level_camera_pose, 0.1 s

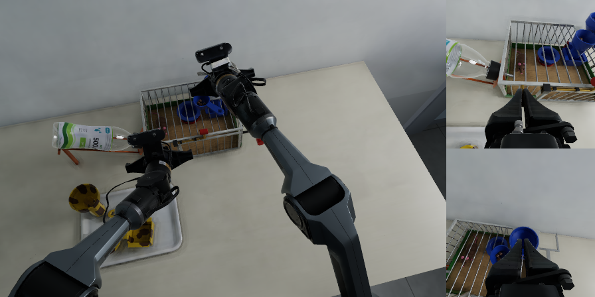R -18 652 562, -22 63 75, 94 -7 33, 5. L -165 751 395, -13 65 75, 98 -5 22, 5. Camera 864, 0 88 47, 100 0 0
R496663391478563575594493533005 L459688349487565575598495522005

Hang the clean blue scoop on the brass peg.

R495663391478563575594494533005 L454688346482566573597499524000
